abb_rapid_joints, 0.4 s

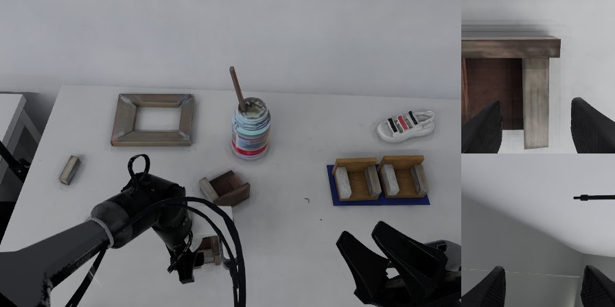R joints 41 46 -15 -14 -54 113, 164 -93 360, 52 73 45, 14 44 -89, 46. L joints -30 96 -57 -11 50 55, 257 122 52, 3 -15 -99, -98 -20 0, 41. Camera -5 38 762, 56 3 -83, 6 -100 0
T_ROB_R: MoveAbsJ [40.7,45.8,-15.1,-14.2,-54.4,113.0], vmax, fine, tool0;
T_ROB_R: g_MoveTo 45.8;
T_ROB_L: MoveAbsJ [-29.7,95.6,-56.7,-11.2,49.9,54.6], vmax, fine, tool0;
T_ROB_L: g_MoveTo 41.4;

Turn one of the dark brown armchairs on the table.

T_ROB_R: MoveAbsJ [40.6,45.8,-15.1,-14.2,-54.4,113.0], vmax, fine, tool0;
T_ROB_R: g_MoveTo 45.5;
T_ROB_L: MoveAbsJ [-30.6,98.6,-53.8,-12.5,46.0,56.3], vmax, fine, tool0;
T_ROB_L: g_MoveTo 40.4;
